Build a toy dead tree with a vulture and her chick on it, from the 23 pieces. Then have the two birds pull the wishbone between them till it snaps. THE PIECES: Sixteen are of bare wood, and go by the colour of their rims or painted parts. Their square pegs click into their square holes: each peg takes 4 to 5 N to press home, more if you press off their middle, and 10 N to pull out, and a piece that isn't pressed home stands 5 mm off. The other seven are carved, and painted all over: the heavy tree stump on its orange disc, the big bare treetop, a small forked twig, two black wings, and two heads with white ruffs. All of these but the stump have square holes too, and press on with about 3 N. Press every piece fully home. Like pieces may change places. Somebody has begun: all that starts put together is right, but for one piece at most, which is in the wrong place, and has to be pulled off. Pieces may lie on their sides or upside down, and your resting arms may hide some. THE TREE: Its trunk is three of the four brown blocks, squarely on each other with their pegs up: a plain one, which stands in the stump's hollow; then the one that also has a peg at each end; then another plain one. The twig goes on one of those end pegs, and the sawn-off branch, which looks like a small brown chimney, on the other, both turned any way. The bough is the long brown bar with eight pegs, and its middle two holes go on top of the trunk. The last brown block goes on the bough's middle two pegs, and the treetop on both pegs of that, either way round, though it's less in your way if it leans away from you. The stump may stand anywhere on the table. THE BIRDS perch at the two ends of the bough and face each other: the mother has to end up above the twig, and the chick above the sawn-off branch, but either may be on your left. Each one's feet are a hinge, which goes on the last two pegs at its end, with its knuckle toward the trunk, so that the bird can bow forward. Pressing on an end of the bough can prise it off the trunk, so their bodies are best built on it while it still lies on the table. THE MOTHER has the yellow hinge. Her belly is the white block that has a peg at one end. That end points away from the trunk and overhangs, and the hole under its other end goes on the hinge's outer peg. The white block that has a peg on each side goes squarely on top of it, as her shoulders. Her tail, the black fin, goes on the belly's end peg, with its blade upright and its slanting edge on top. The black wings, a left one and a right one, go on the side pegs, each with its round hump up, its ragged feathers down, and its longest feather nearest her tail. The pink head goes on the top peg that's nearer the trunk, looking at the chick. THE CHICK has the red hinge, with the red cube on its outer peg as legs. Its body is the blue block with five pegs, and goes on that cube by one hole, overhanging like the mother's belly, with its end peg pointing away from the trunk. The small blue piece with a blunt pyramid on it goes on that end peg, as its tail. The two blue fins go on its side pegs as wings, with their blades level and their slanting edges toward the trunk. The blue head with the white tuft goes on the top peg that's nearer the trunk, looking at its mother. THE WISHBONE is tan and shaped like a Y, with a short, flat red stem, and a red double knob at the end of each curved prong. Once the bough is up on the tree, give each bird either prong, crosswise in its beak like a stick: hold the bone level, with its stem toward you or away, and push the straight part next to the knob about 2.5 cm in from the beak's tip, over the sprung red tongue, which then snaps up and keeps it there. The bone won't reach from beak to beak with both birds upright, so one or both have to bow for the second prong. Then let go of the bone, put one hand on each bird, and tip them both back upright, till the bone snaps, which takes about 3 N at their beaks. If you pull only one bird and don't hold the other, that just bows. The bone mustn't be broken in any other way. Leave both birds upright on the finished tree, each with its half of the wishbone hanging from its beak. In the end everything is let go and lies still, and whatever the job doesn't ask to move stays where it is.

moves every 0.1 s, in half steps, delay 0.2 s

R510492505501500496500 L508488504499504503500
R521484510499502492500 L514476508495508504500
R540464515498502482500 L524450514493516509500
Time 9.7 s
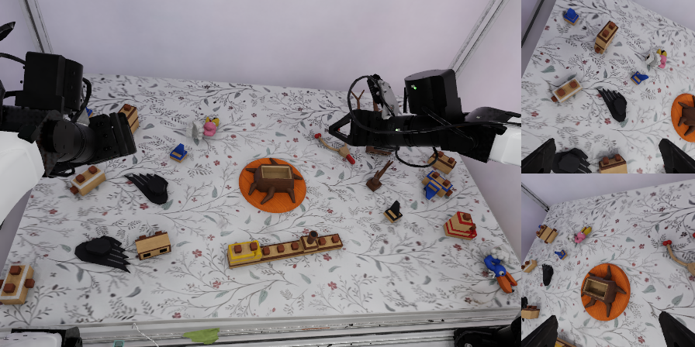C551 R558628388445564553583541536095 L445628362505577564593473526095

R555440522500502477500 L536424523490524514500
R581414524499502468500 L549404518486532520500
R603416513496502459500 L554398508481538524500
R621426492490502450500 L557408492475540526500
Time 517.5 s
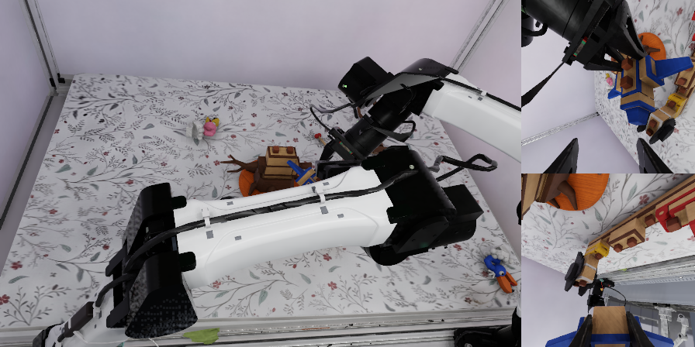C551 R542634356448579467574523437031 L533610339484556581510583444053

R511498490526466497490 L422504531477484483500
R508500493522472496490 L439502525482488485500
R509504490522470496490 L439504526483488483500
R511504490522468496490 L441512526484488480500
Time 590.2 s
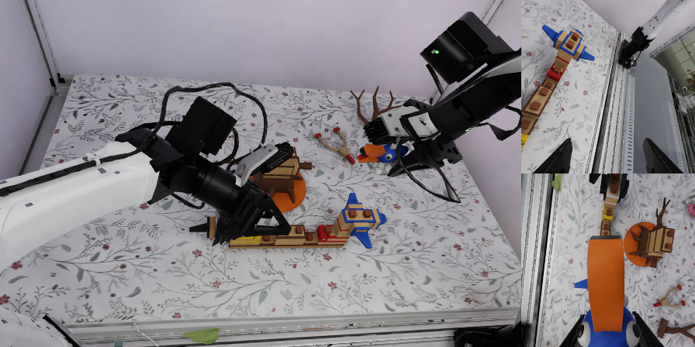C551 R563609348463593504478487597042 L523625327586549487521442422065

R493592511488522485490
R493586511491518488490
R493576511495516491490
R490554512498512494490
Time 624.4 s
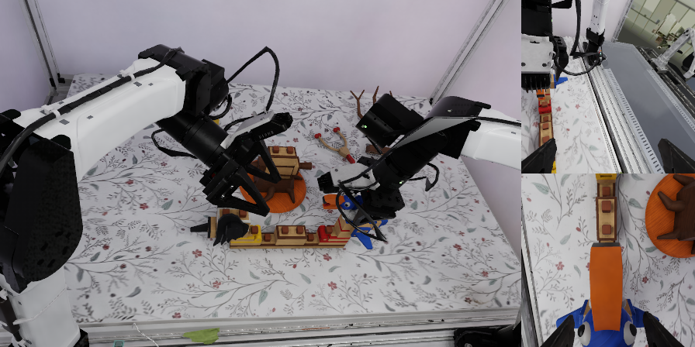C551 R562644349476597500493498600065 L517612330582538458470465411094

R515462501 L475490543521500494500
R520444501 L467482561529500492500
R523434500 L462482578533498498500
R529434498497504497500 L459488581533498509500
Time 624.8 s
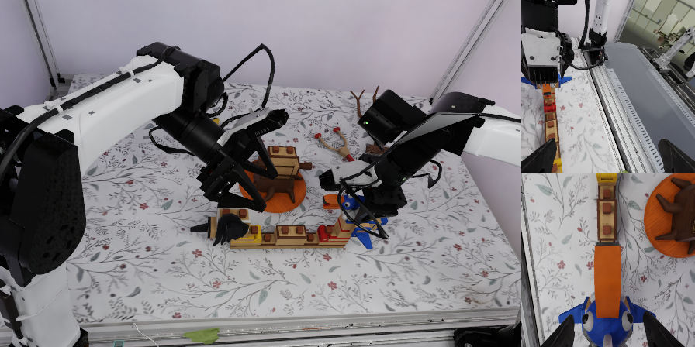C551 R562641349476597500492498600065 L516612334583538460471468410094

R531444493496504495500 L464498575530498517500
R531452491493504494500 L468506576524494530500
R531456491493502494500 L469514577517488541500
R528472494494502496500 L476514556510490534500
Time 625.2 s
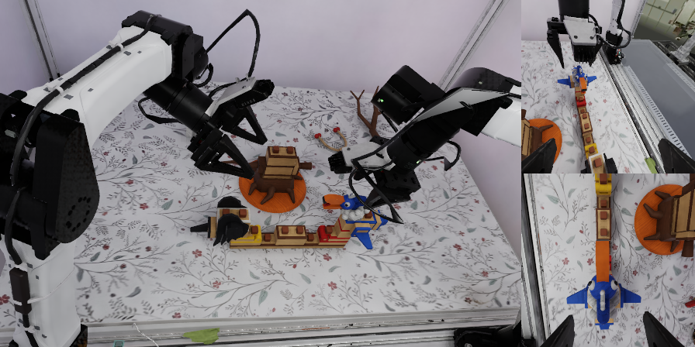C551 R563630350474597501492496600065 L511609347584543469474481405094

R522492496493502494500 L476518558506482538500
R519508495493504494500 L473520561501474542500
R513508495494504496500 L477518577504466545500
R508508499 L477518583504462545500
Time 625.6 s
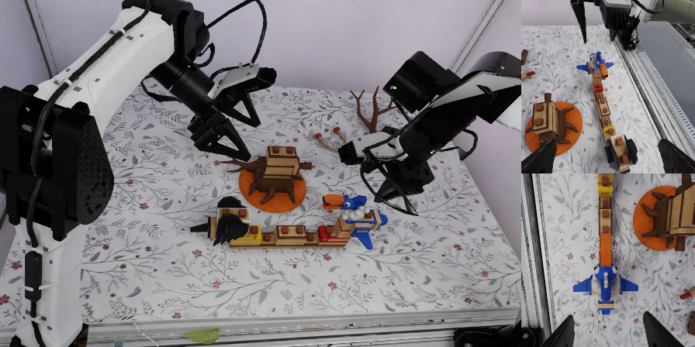C551 R565625349475597501492497600065 L509610357579556476481485403094

R508508499 L476526581501458544500
R506508500 L474530586503454544500
R506506500 L472536587504450539500
R506508498 L474536591507448538500
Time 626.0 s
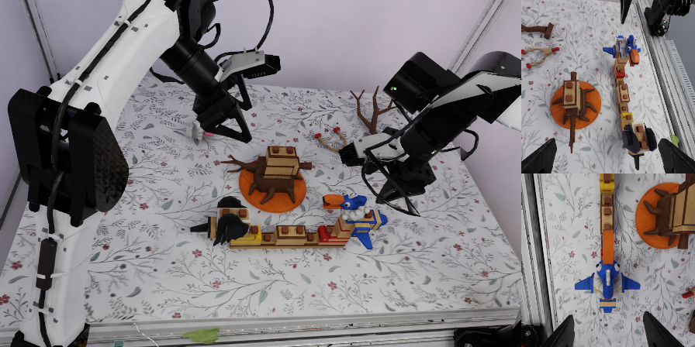C551 R566625349476597500492498600065 L507612369571570489499485401094

R503506497 L478536597512446532500
R503506497 L482534607517446530500
R501506497 L482538609520444525500
R501504497 L482540613523442521500
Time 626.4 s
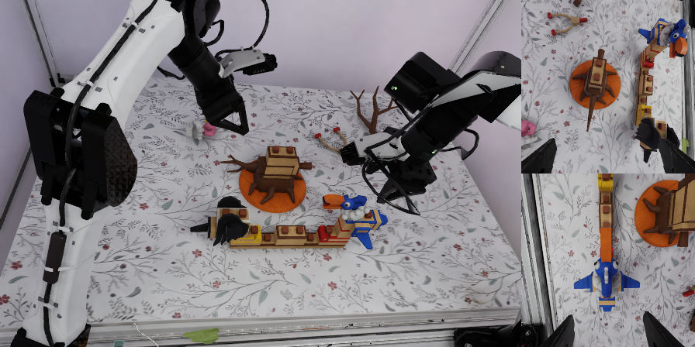C551 R566625350476597500493498600065 L504619380559580502524485404094

L482542613524442519500
L482544613525440516500
L488522590525456510500
L485530586524456508500
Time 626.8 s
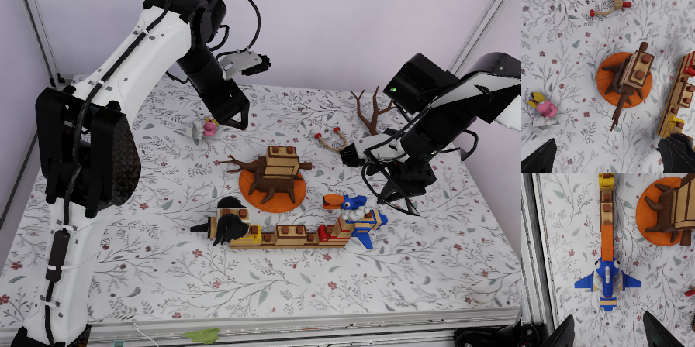C551 R567626349477597500493499600065 L502627392548586518547492412094

L483532587526452507500
L477544589530446506500
L475542588534442505500
L473534582539442503500
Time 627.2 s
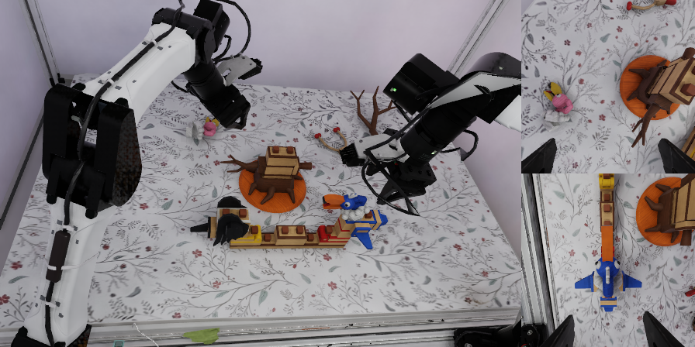C551 R567626349477597499493499600065 L500637400539587529563497423094

L471510583546440498500
L467492578552440496500
L465480574555438493500
L462476565556440490500
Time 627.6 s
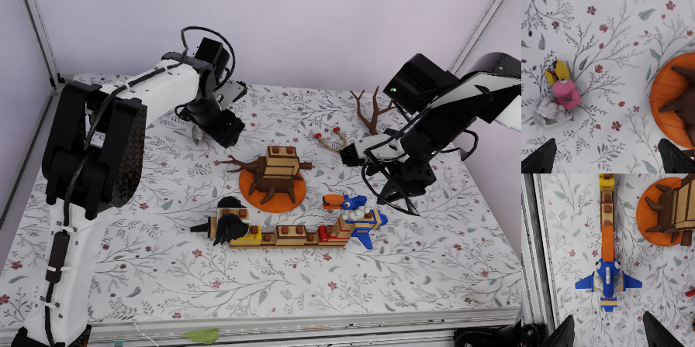C551 R567626349477597499493499600065 L495656405526589538580502440094

L464472558553442489500
L471456555550454490500
L475446554548458491500
L479440548546464492500
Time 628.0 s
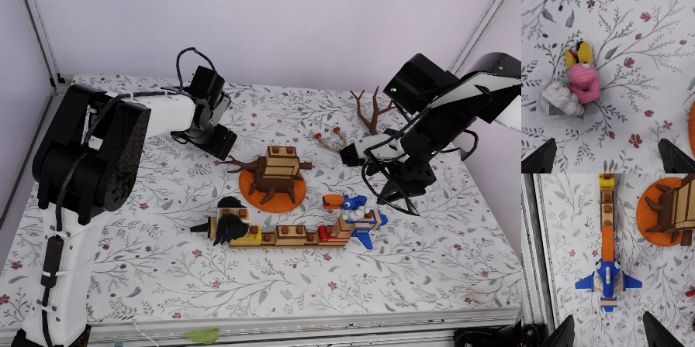C551 R567626349477597499493499600065 L489666407516584552592507460094

L478444540542466491500
L481444535538470493500
L485442540536476493500
L487440541534480494500
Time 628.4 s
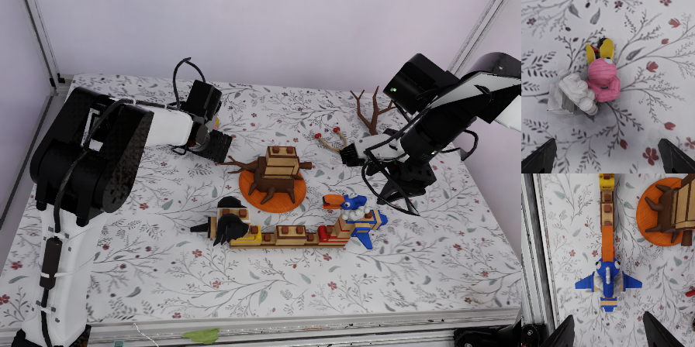C551 R567626349477597499493499600065 L486670408510579561596508474094

L488440543533482497500
L487446541529482498500
L485452540527484499500
L485456535523486500500
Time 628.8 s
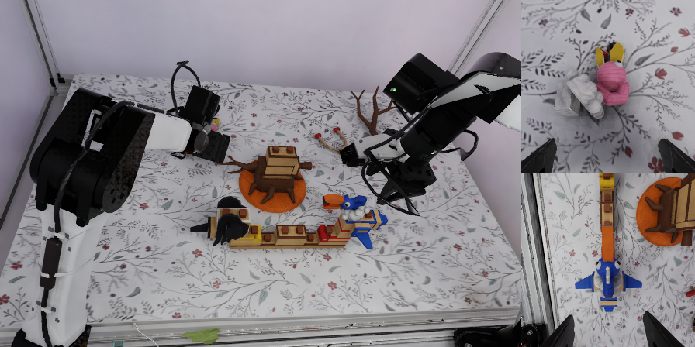C551 R567626349477597499493499600065 L485670410509575565598507479094

L488460530521488499500
L486464526519488499500
L487464524517488500500
L487466524518488502500
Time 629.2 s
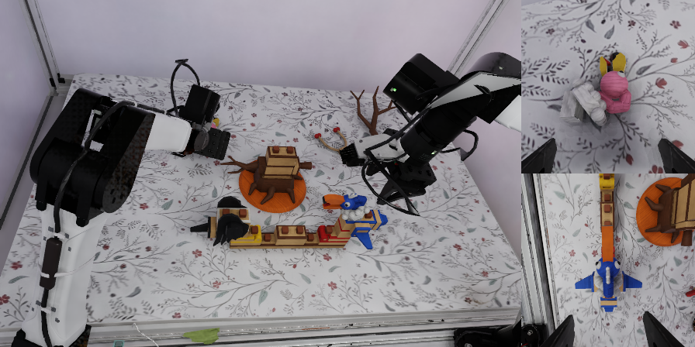C551 R567626349477597499493499600065 L485668411508573568598506481094

L487466524516488503500
L489468521515490501500
L491474516511494500500
L495478510508496499500
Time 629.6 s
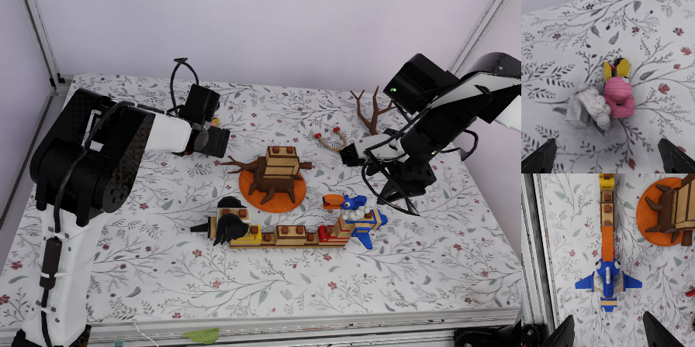C551 R567626349477597499493499600065 L484667413506571570598507484094

L499484504
L501488502
L500490500
L500490500
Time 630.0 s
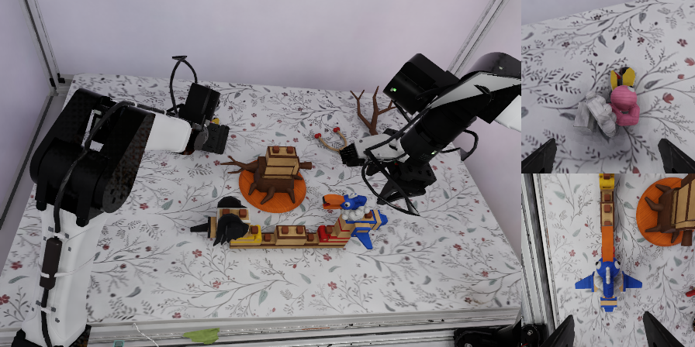C551 R567626349477597499493499600065 L483665414504568573599508487094

L502492499
L504496499
L503500497
L501504497
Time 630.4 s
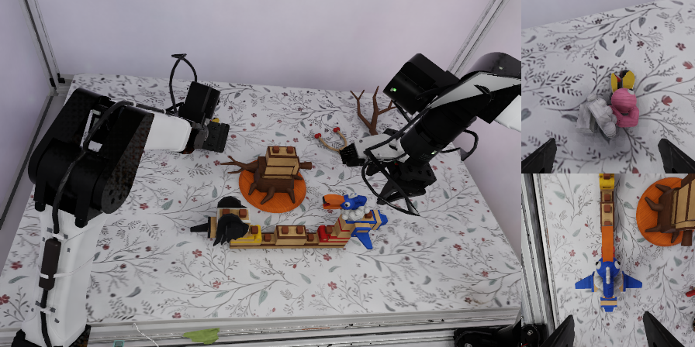C551 R567626349477597499493499600065 L483664415504567574599508487094

L499504498
L499504498
L503504497
L503504497
L501504497
L499504498
L499504498
L501514508
L502524518499500496500
L504532528
L507538536
L504538535
L501536532
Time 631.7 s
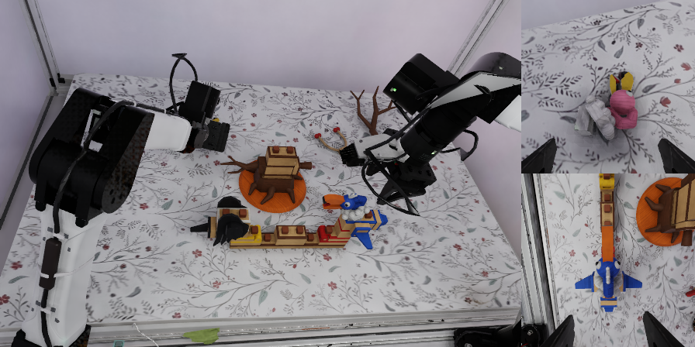C551 R567626349477597499493499600065 L484665416505567574599507487094

L501528532
L503524533
L503526533
L503524526
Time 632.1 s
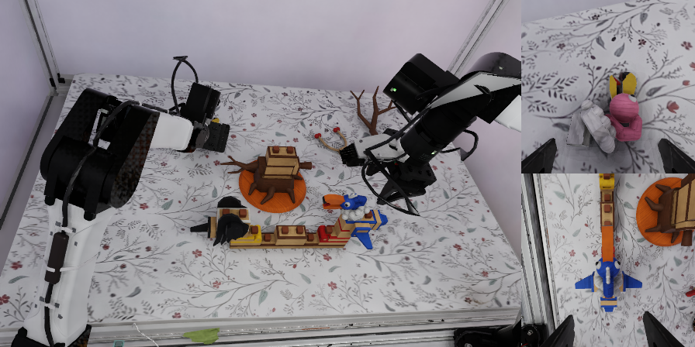C551 R567626349477597499493499600065 L484668418505568573599507487094

L501524527
L501524527
L502522529
L503522525
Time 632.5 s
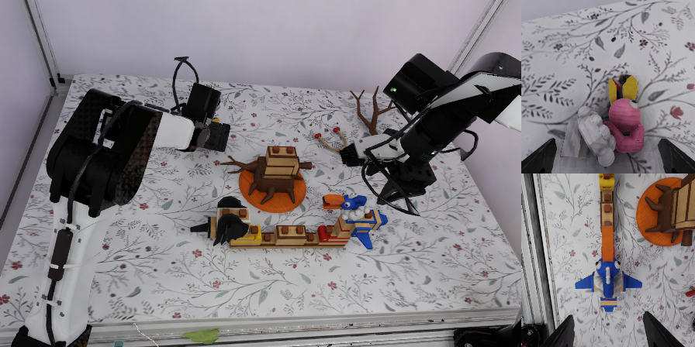C551 R567626349477597499493499600065 L484670420505568573599506487094

L501518521
L502516516
L502514516
L500514517
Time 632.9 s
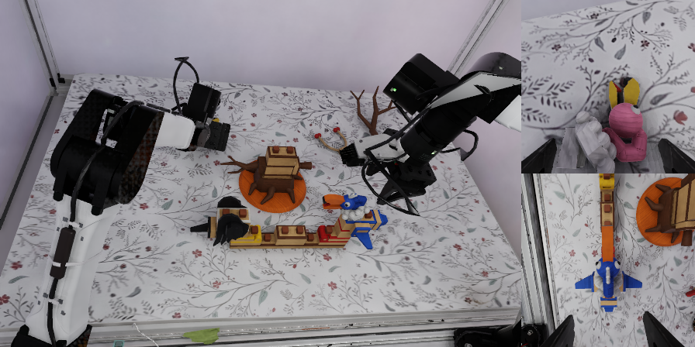C551 R567626349477597499493499600065 L484671421505568573599506487094

L500514517
L501514515
L499508509
L501502504
L503494503
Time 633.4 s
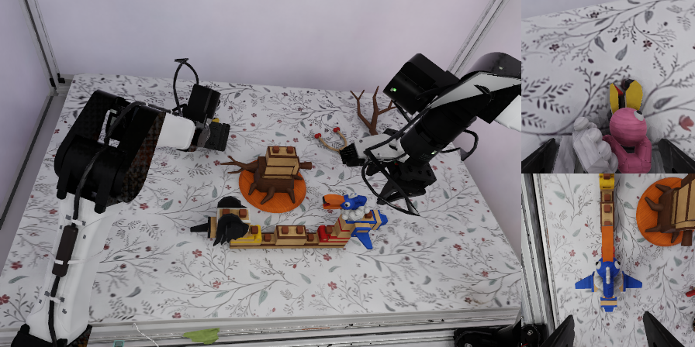C551 R567626349477597499493499600065 L484673423505568573599506488094

L501494502
L501496502
hold
hold
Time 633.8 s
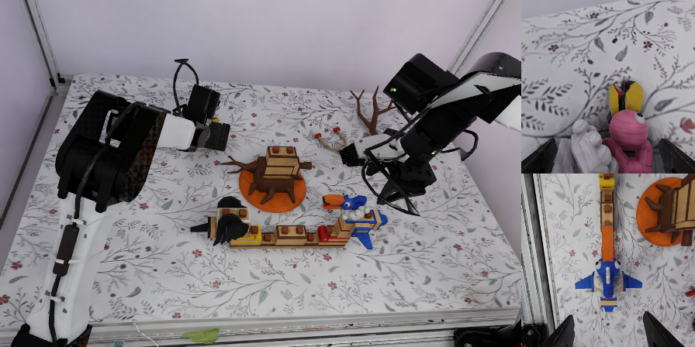C551 R567626349477597499493499600065 L484673424505567574599506488094

L499500498499502503465
L499500498499502503465
L499500498498502501478
L499500498498500501488
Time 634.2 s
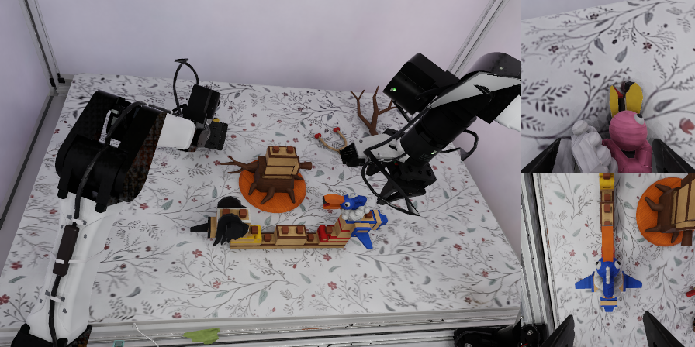C551 R567626349477597499493499600065 L485673424506567574599506487077

L499500498500500500488
L499500498500500500488
R497500499498504501471 L499484498
R496498499496508501471 L499470498
R491498499491518505480 L505442492501504504490
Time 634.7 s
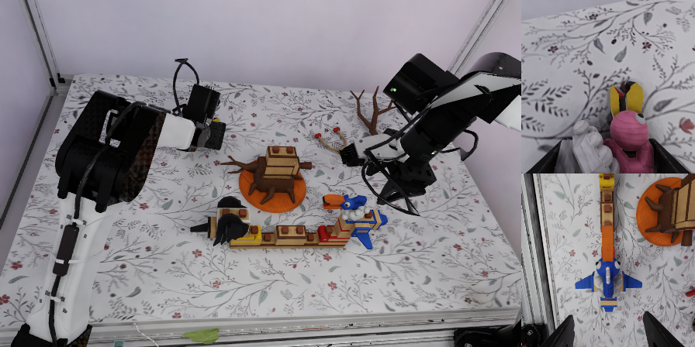C551 R567626349477597499493499600060 L485673424506567574599506487072

R487496500488524507500 L509414484503508508490
R487496500488522507500 L509414484505508507490
R485494501486526507500 L511392477510512511490
R483494500484528508500 L514388467513518517490
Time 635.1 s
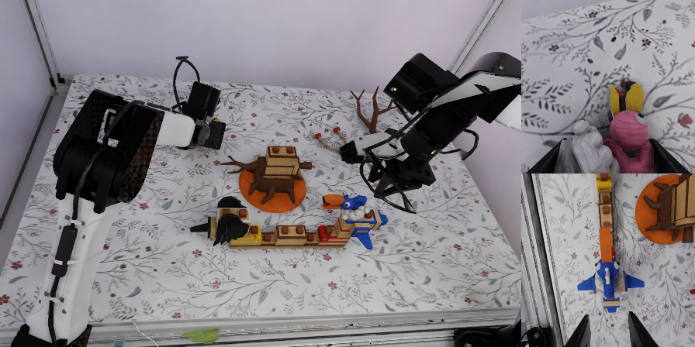C551 R566626349476597498500502600036 L484670422505569572599508485072

R480494499482532509500 L517390453513522523490
R480494499480534509500 L518398438512526527490
R478494499478536510500 L514408433512526532490
R479492501478534510500 L508422433510522533490
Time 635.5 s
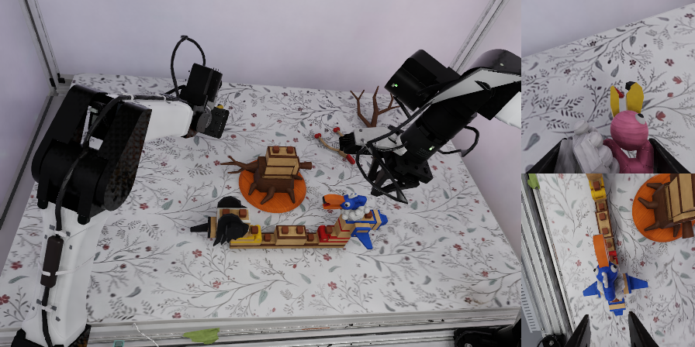C551 R565625349472596496512508599036 L486655420508565576596515478072

R477492502478536510500 L501428432510522534490
R475490503476536511500 L497430429510522534490
R477492500478534510500 L496438431510522533490
R475490503476534511500 L495436429512522534490
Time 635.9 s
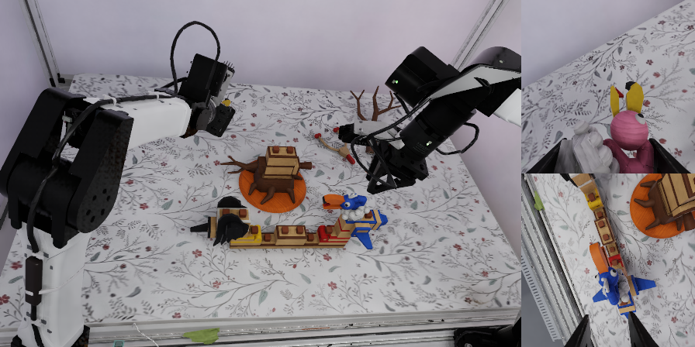C551 R563624349468594492528517595036 L488643411509562578590529467072

R475490503476536509500 L496438425513524536490
R475490503478532510500 L494450430512520532490
R475488503476534509500 L494450426513522536490
R475488503472538510500 L493450424514522538490
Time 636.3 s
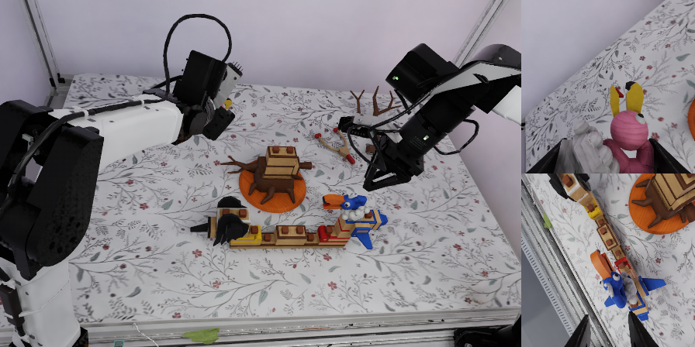C551 R561622349463592488542527587036 L488633402510559580580543459072

R476488504477532508500 L493466434510518533490
R476488504474534510500 L496466431513520536490
R474486503472536510500 L497466429514522539490
R472482504467542510500 L499472422517524545490
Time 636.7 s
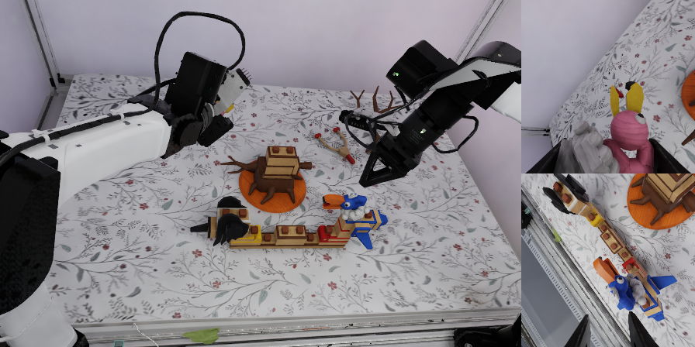C551 R559621350459590485554537575036 L488625392512554583568557453072

R470480507464544511500 L505464421520526548490
R469478507464544511500 L508464429520526548490
R470480507461544510500 L510472435520526550490
R469478507461544510500 L515480441519524551490
